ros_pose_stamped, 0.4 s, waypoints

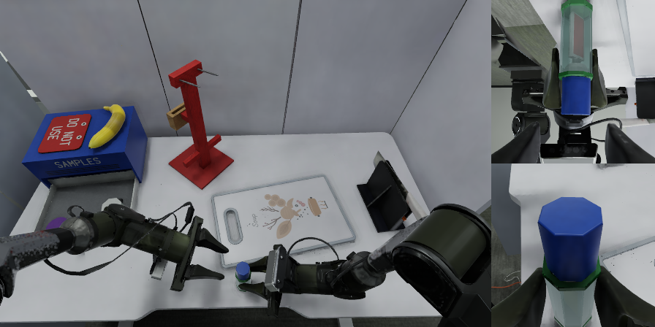R 173 1 62, 15 90 -42, 99 -17 -1, 33. L 181 53 138, -15 -86 -49, 99 -17 -1, 47. Camera -11 -10 699, 63 2 -78, 1 -100 -2
right_pose: {position: {x: 0.1734, y: 0.0011, z: 0.0618}, orientation: {x: -0.645, y: -0.541, z: -0.409, w: 0.352}}
right_gripper: {position: 0.0329}
left_pose: {position: {x: 0.1809, y: 0.0534, z: 0.1381}, orientation: {x: 0.658, y: 0.559, z: -0.387, w: 0.324}}
left_gripper: {position: 0.0471}

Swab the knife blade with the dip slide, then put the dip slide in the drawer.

right_pose: {position: {x: 0.1735, y: 0.0010, z: 0.0618}, orientation: {x: -0.645, y: -0.542, z: -0.409, w: 0.352}}
right_gripper: {position: 0.0000}
left_pose: {position: {x: 0.1764, y: 0.0146, z: 0.1063}, orientation: {x: 0.663, y: 0.562, z: -0.378, w: 0.318}}
left_gripper: {position: 0.0475}
